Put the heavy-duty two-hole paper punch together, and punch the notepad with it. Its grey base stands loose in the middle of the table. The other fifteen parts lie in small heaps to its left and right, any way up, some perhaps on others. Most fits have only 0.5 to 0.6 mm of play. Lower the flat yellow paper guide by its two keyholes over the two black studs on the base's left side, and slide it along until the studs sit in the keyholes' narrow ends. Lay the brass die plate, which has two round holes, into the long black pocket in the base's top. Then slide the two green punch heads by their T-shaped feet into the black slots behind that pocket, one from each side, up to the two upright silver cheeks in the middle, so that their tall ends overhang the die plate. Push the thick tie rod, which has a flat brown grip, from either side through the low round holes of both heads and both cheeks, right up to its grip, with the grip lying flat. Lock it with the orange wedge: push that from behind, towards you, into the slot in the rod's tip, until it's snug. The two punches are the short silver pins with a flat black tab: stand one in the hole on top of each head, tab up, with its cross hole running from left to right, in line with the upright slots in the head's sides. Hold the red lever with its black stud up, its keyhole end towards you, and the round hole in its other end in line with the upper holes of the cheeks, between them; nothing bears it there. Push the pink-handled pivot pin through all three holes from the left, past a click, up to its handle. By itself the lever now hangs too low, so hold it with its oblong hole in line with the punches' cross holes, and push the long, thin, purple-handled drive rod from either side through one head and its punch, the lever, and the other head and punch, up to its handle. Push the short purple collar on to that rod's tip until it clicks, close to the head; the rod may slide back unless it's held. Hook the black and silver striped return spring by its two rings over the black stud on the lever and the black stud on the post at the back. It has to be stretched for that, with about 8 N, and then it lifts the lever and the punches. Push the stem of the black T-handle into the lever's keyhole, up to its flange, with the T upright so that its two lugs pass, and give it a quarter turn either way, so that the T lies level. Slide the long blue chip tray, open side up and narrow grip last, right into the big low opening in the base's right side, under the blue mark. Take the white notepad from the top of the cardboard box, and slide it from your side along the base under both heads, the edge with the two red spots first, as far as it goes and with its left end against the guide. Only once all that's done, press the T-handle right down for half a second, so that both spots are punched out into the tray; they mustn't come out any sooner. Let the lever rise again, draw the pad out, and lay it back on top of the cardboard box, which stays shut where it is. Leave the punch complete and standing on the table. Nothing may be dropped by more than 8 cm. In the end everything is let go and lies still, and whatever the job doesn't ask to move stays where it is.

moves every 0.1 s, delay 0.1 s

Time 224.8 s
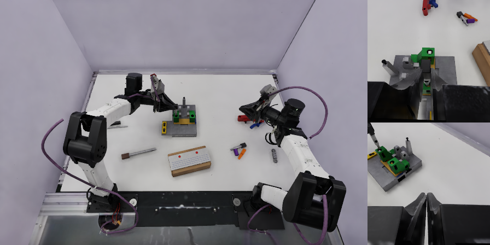C559 R563663366430518569570500571000 L492673375598518502502501400013

L498502500
L498504499
L499505498
L498506498497499500490
L498506497497499500490
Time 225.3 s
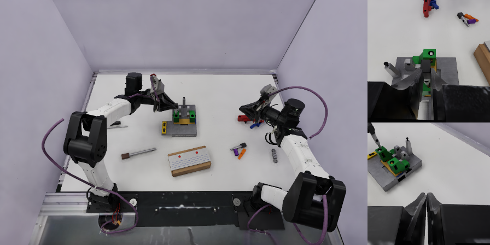C559 R563663366430518569570500571000 L493672375599517502502503400013

L498506497497499500490
L498507497496499500490
L498506497497499500490
L498509497497499501490
L499510497497500501490
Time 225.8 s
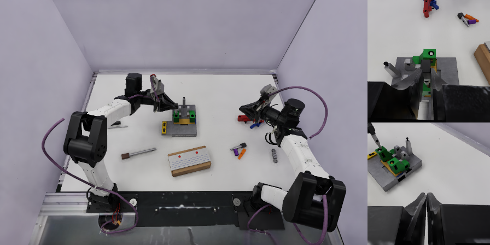C559 R563663366430518569570500571000 L493673375599517502502503400013

L499509499
L499510500
L499508499
L500506499
L499503499
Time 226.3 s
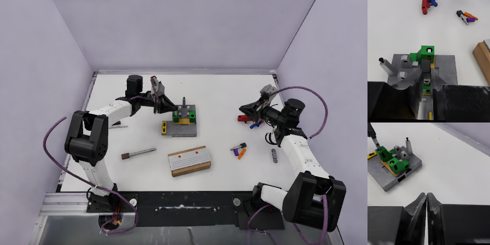C559 R563663366430518569570500571000 L492676374598517502502500400013

hold
L499502500
L500502499
hold
hold
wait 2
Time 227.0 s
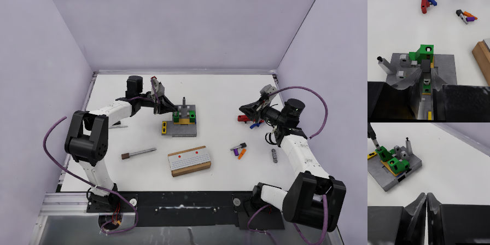C559 R563663366430518569570500571000 L492676374598517502502500400013

hold
L500503500
L500506500
L500508500
L500509501
